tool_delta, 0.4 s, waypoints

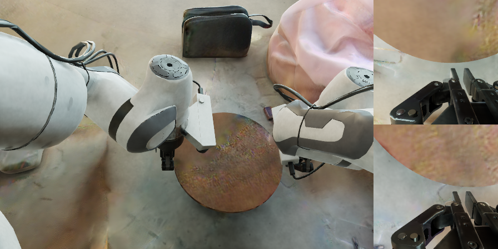R 319 747 358, -5 100 0, -1 0 100, 14. L -9 745 349, -1 100 -5, 5 -5 -100, 15. Camera 859, 5 85 53, 100 -6 0

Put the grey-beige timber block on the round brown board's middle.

R444479427499500497499 L452449478497497517543
